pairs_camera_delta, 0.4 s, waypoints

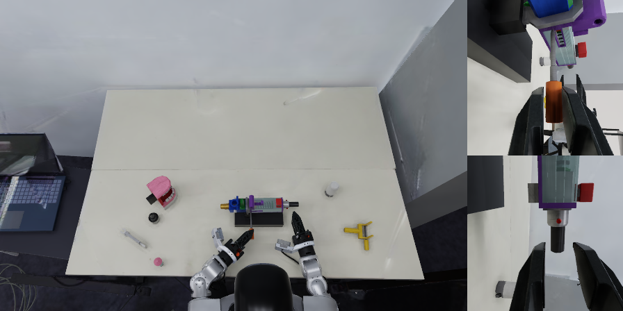R 199 198 1052, -23 -85 47, -10 -46 -88, 23. L 54 252 1043, 69 -57 44, 19 -45 -87, 13. Camera 1138, -1 -45 -89

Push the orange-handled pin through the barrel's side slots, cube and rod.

R: position x=+0 y=+0 z=-1 rotation rx=+0.0 ry=+0.2 rz=+0.5 grip=-1 | L: position x=+7 y=+1 z=-5 rotation rx=+0.1 ry=+1.9 rz=+0.0 grip=-13
